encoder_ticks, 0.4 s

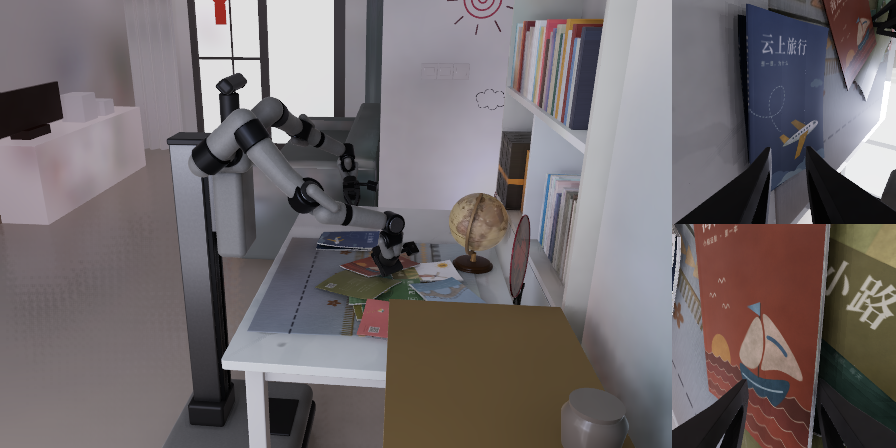R joints -39 3 -42 -51 31 61 -48, 454 39 33, -21 66 -72, 49 -57 -66, 42. L joints -35 61 -37 -39 39 43 -95, 336 477 101, 17 -77 -61, -1 -62 78, 22. Camera 461 -1761 845, -8 94 -34, 100 9 0
1603,2079,1572,1473,2405,2746,1506,42,1654,2742,1627,1605,2488,2532,971,22

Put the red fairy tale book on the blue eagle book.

1608,2084,1569,1462,2413,2747,1520,0,1654,2742,1627,1605,2488,2532,971,23
